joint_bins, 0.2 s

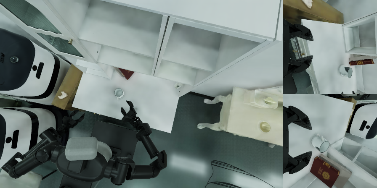R joints -9 -56 44 -115 -7 8 11, 428 -84 106, 57 68 -46, 81 -36 47, 80. L joints 71 43 17 -142 37 16 11, 255 279 91, 74 -20 -64, -26 -97 0, 55. Camera 337 -275 1533, 15 4 -99, 25 -97 0

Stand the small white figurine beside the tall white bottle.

103 120 130 147 145 103 186 196 128 128 128 128 128 128 128 153
